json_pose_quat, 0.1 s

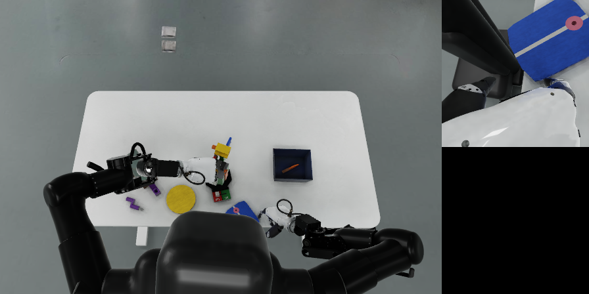R 208 -174 20, -28 57 -77, 96 13 -25, 62, tips -18 107 204, -16 188 217, -32 110 174, -53 115 167, -72 125 156. L 359 29 146, -1 0 -100, -4 -100 0, 14, tips 30 118 189, 33 169 199, 39 126 149, 60 131 142, 82 135 135. Camera 15 -40 1221, 40 1 -92, -2 -100 -2
{"right": {"position": [0.208, -0.174, 0.020], "rotation": [0.316, -0.648, -0.682, -0.119], "gripper": 0.062, "thumb": [-0.018, 0.107, 0.204], "index": [-0.016, 0.188, 0.217], "middle": [-0.032, 0.110, 0.174], "ring": [-0.053, 0.115, 0.167], "little": [-0.072, 0.125, 0.156]}, "left": {"position": [0.359, 0.029, 0.146], "rotation": [0.001, 1.000, -0.020, -0.006], "gripper": 0.014, "thumb": [0.030, 0.118, 0.189], "index": [0.033, 0.169, 0.199], "middle": [0.039, 0.126, 0.149], "ring": [0.060, 0.131, 0.142], "little": [0.082, 0.135, 0.135]}}

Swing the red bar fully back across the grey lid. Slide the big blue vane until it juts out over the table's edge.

{"right": {"position": [0.199, -0.168, 0.020], "rotation": [0.320, -0.624, -0.705, -0.108], "gripper": 0.068, "thumb": [-0.018, 0.108, 0.204]}, "left": {"position": [0.358, 0.029, 0.146], "rotation": [0.001, 1.000, -0.021, -0.011], "gripper": 0.032, "thumb": [0.030, 0.116, 0.190], "index": [0.033, 0.175, 0.200]}}
